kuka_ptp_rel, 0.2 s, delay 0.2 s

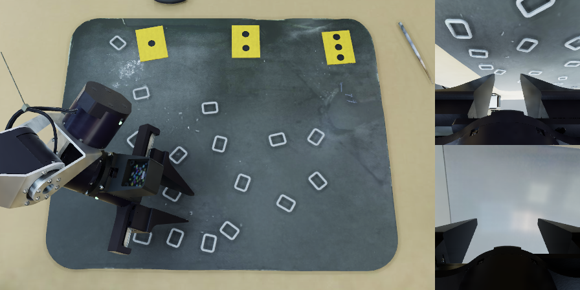R joints 22 2 0 3 32 -8, 233 -359 174, 98 -19 2, 19 97 -12, 88. L joints -44 90 39 -9 37 46, 151 46 42, -14 -71 -69, 98 -20 1, 36. Camera -7 -5 706, 35 0 -94, -1 -100 -1

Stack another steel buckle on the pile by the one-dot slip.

L: PTP_REL {A1 -1.90, A2 -0.33, A3 -1.01, A4 1.81, A5 -1.04, A6 -1.93}
L: GRIP(36.0)
